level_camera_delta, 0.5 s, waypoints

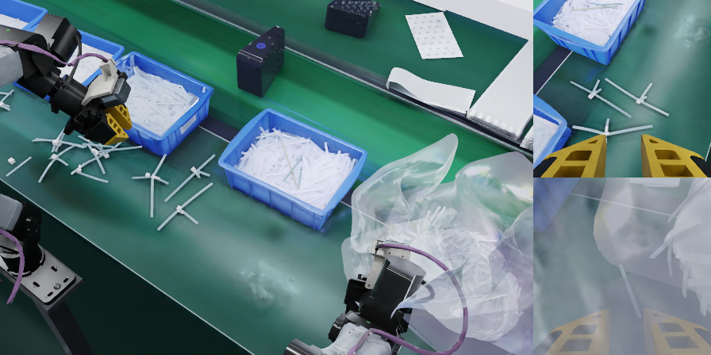R 184 869 491, 17 63 76, 97 4 -25, 19. L -254 748 736, 73 68 -8, -10 0 -99, 20. Camera 932, 0 77 64, 100 0 0

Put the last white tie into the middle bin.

R506529505523488487501
